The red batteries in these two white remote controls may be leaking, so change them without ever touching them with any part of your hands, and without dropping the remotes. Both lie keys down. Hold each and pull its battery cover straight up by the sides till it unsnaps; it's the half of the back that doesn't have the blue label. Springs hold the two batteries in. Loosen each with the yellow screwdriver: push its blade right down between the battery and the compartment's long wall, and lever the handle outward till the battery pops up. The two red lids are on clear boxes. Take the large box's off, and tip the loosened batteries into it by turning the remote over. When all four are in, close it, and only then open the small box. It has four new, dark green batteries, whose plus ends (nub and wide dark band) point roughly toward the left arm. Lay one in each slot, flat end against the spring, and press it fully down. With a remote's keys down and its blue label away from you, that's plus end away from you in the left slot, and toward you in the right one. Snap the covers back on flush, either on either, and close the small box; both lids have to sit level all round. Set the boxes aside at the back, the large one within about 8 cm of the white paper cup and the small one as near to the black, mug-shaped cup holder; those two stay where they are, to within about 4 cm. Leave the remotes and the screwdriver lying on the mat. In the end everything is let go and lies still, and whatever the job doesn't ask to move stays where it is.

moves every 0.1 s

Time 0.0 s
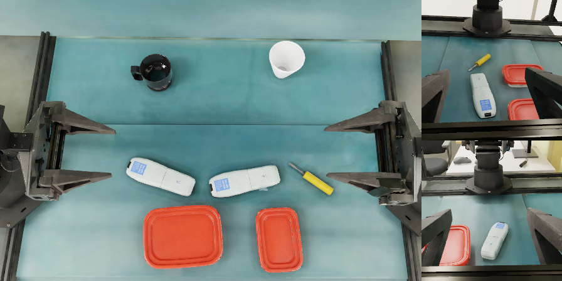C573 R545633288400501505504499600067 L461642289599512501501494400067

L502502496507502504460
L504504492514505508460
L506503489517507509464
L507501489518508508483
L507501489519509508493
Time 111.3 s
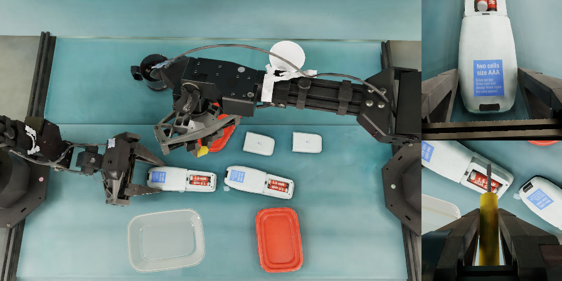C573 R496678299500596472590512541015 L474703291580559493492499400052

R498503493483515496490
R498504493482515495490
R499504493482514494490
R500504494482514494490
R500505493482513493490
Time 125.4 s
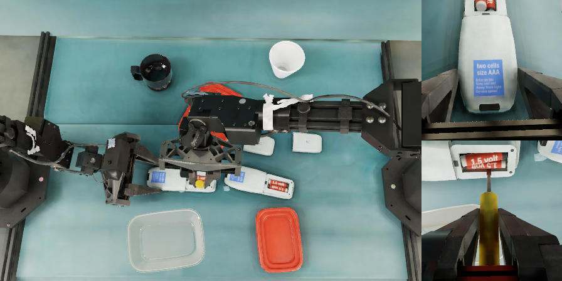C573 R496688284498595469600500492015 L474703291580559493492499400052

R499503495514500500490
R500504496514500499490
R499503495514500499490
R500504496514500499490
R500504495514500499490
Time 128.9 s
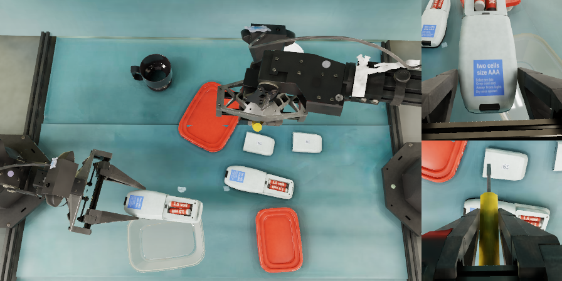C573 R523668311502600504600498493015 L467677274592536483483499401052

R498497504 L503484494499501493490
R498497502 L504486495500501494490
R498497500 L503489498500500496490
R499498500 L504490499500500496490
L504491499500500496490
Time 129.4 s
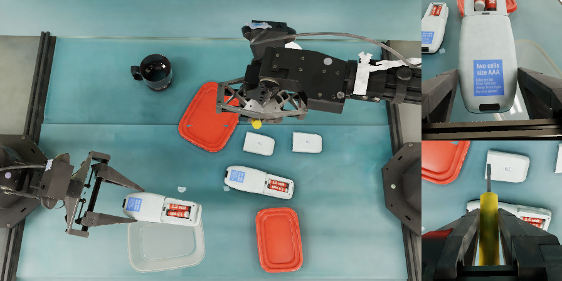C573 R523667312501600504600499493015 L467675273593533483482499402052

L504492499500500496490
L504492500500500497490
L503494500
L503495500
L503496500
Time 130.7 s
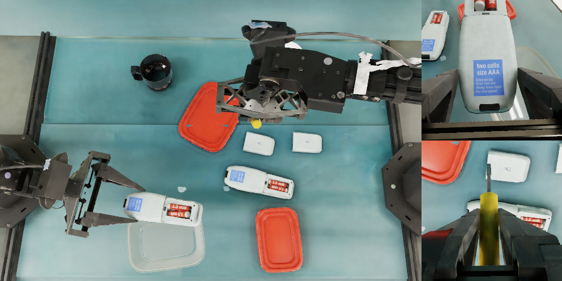C573 R523667312501600504600500493015 L468673273594531483481504402052

L500500500543514492490
L500501500555517490490
L500501500556517490490
L500501499556517490490
L500501499556517490490
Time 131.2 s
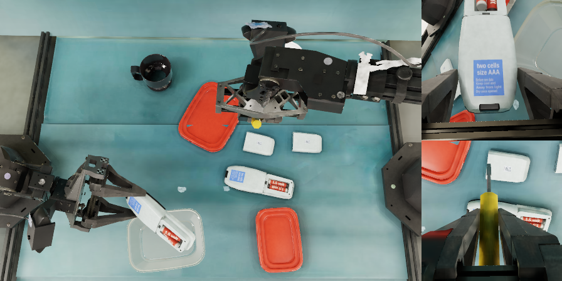C573 R523667312501600504600500493015 L468673273594529483466580450052

L499503499556517490490
L499502499555518490490
L499503500551516492490
L498505501548514493490
L498505501546513493490
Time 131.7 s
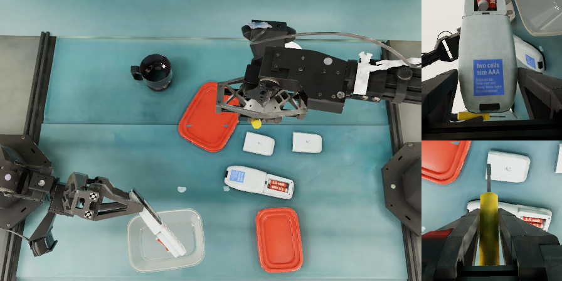C573 R523667312501600504600500493015 L469672273594527481482591538052

L498505501545513493490
L498505501545514493490
L498505500545514493490
L497506501528508497490
L497507502511503500490
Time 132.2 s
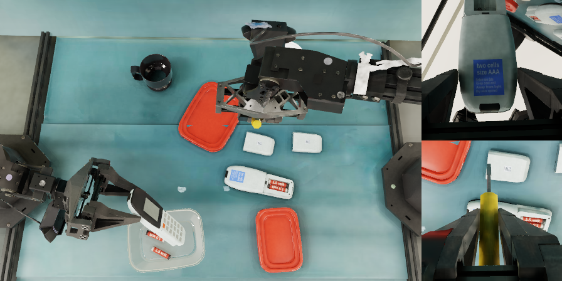C573 R523667312501600504600500493015 L469671272594527480504552585052

L497507502
L497506502
L497507502
L497507502
L496507502
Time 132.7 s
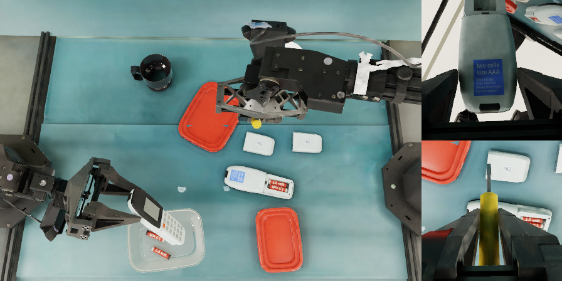C573 R523667312501600504600500493015 L469672272594528479504551586052

L497504501
L498503502
hold
hold
hold
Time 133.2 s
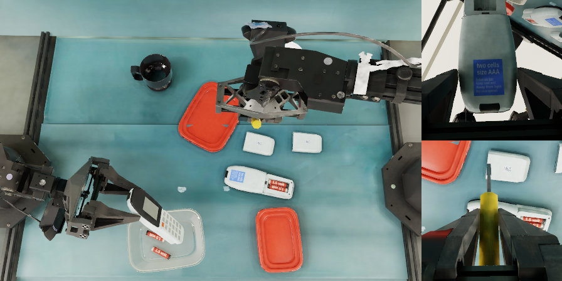C573 R523667312501600504600500493015 L468673272594528480503551586052

hold
L500500500482494504490
L500500499465489507490
L500499499456486508490
L500498498454486508490
L500497498454486508490
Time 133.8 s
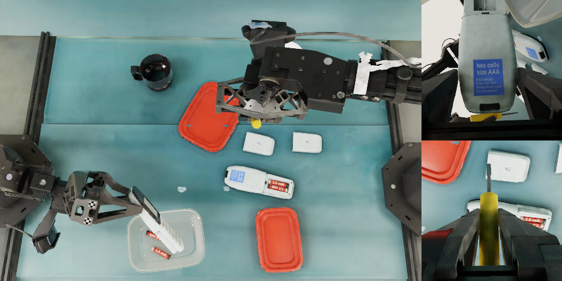C573 R523667312501600504600500493015 L468674273594530482480589541052

L500497497454486508490
L501496497449485508490
L502495497445483508490
L502495498443483509490
L502494498443483509490
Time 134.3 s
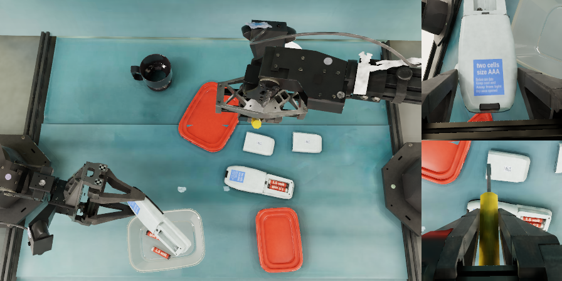C573 R523667312501600504600500493015 L467675273593531482464581454052

L503494499443482509490
L503494499444482509490
L503494499444482509490
L504493500444481508490
L506503511468489507490
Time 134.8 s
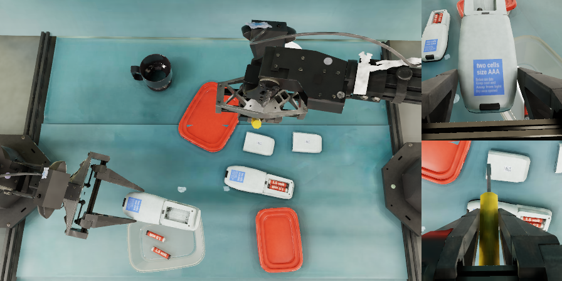C573 R523667312501600504600500493015 L467676273593533482479506402052

L507513522492497507490
L508517527505501506490
L509519527506504507490
L509520526505506508490
L509517526505505507490
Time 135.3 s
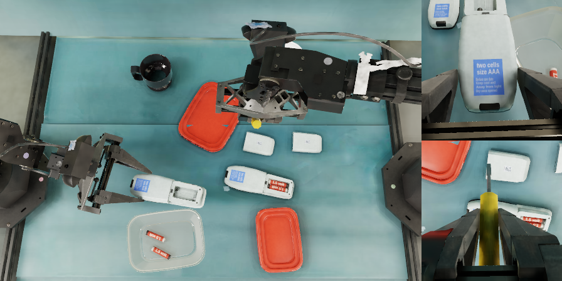C573 R523667312501600504600500493015 L469685285587545482478502402052

L509519527505507508490
L508521525504509509490
L508519525503508508490
L506519518502506506490
L505517510501505504490
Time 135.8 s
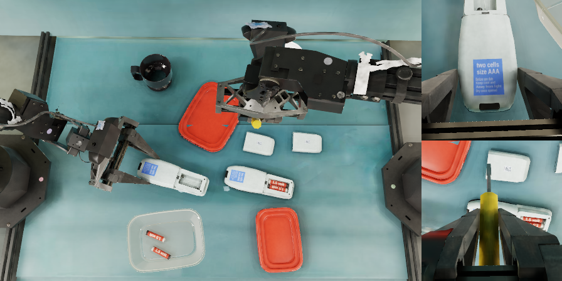C573 R523667312501600504600500493015 L470695294578558475469501405052

L506514507501503503490
L506510506501502502490
L506508506
L505504506501501500490
L505503505
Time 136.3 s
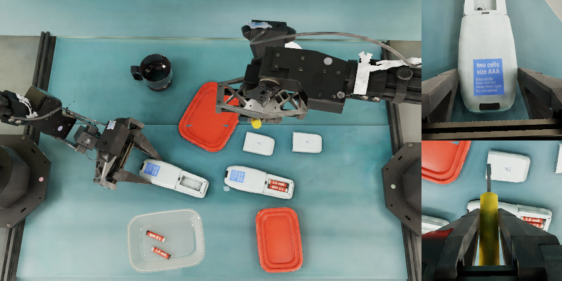C573 R523667312501600504600500493015 L470701295574561472467498406052

L506502505
L506503503
L506502503502500497490
L505502503
L504501502
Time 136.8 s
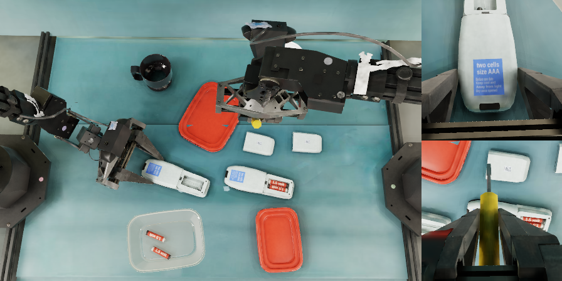C573 R523667312501600504600500493015 L471703295575560472466499406052

L503500502
L502501501
L502501502
L502501502
L502500502
L502500501
L502500501
L501500502
L502500502
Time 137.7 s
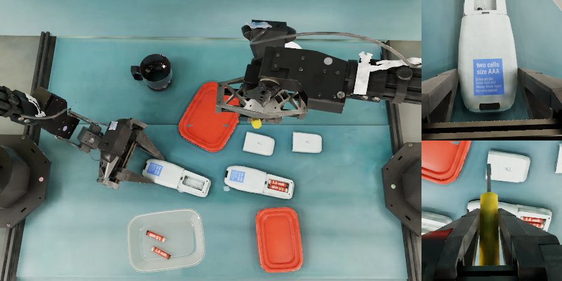C573 R523667312501600504600500493015 L471703296576559473466499406052

hold
hold
hold
hold
hold
R506503495492501501490 L500500500500501500515
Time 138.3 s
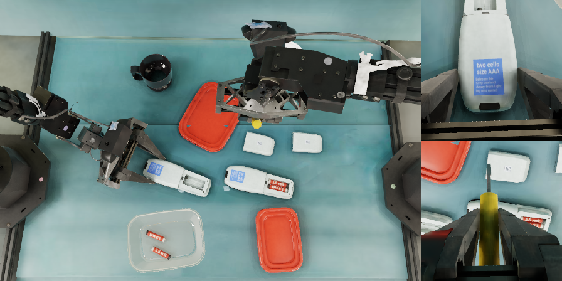C573 R523667312500600503600500493015 L472703296576560473466500406053

R511504490485503502490 L500500500500501500515
R517507488481504502490 L501499500500500500513
R519508487480504502490
R519508485479504502490
R518508484478503502490
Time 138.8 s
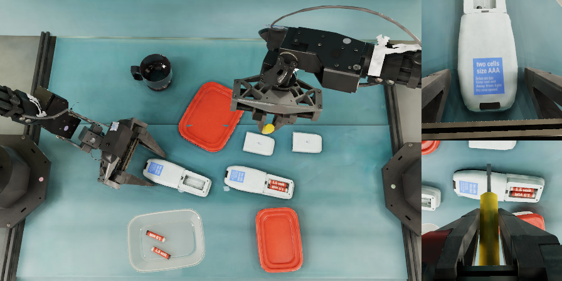C573 R529669307496597476599502488015 L472704296575560473466500406065

R516507485480503502490 L495485502
R515506487482503501490 L490471504
R514505487485503501490 L487464506
R515506486483503502490 L489472503
R516507484480503502490 L493480500
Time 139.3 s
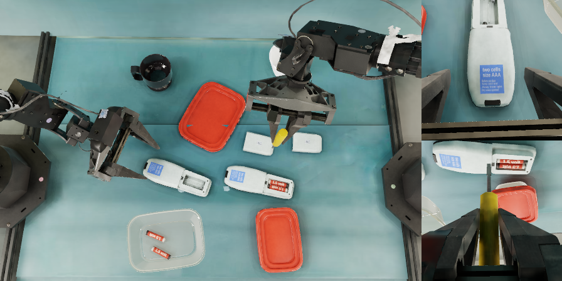C573 R535670302490588453599502484015 L469693298575560473467499406066

R516507485480504501490 L510487497
R515506486482504501490 L527488497502501500500
R513505487484503501490 L537489495502502500500
R513505487484502501490 L541493494502501501500
R513505487483503501490 L543496496
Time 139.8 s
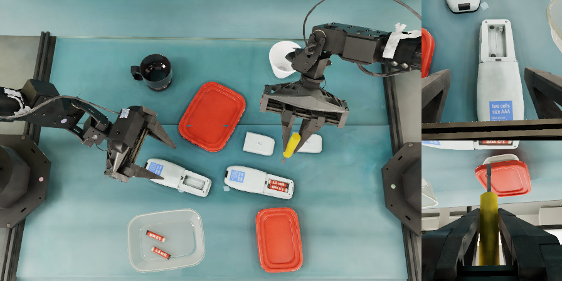C573 R540671298485574435598502480015 L480689297574562474467500406066

R513506487483503500490 L542497496501499500500
R509506491488502499490 L542497496501497500500
R505506493493501498490 L543497496501496500500
R503506495495500498490 L542496496501496499500
R502505496496500498490 L539496497500496499500
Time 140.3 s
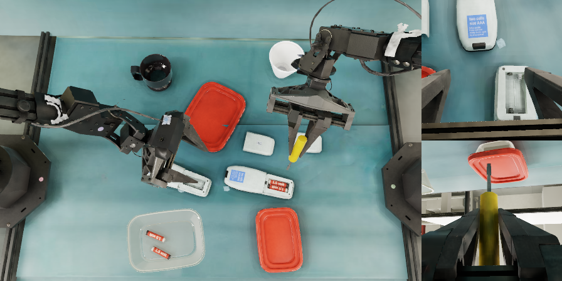C573 R542672296483568428598502478015 L497690295574564479472500404066

R502505495496500498490 L534496497499496499500
R502505496496500498490 L529496497499497498500
R502504497497500498490 L524494497500497498500
R501503498 L520495497
L517494497
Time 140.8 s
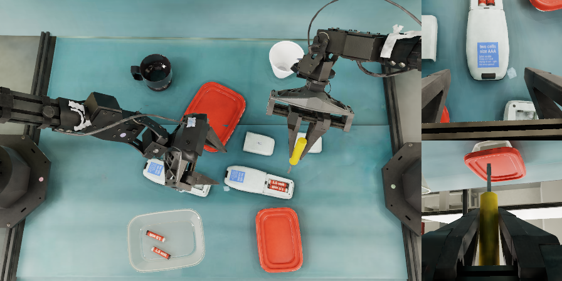C573 R543673295484566426598499478015 L507691294575564483478499402066

L513494497500499498500
L509497497
L506500497
L505502497
L504502498
